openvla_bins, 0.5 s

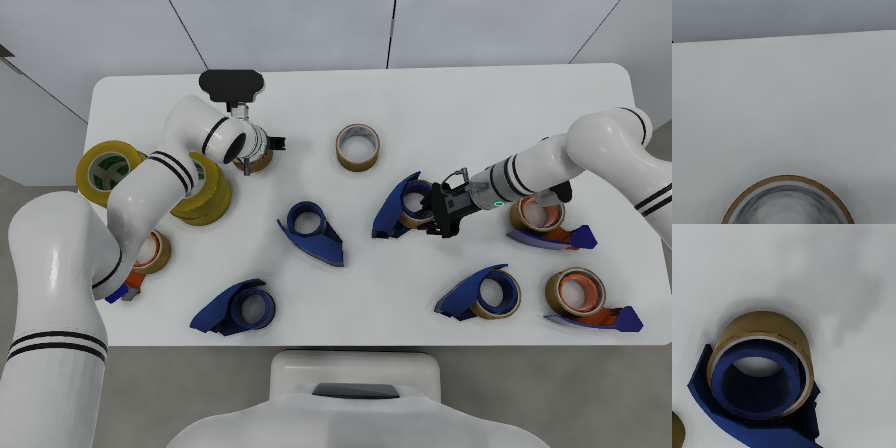R 152 -7 740, -45 28 85, 15 96 -24, 13. L -138 -161 860, 5 -14 99, 100 1 -4, 6. Camera 849, -4 -24 -97

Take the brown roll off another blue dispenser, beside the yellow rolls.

142 120 126 129 134 122 54 128 129 133 128 128 127 77
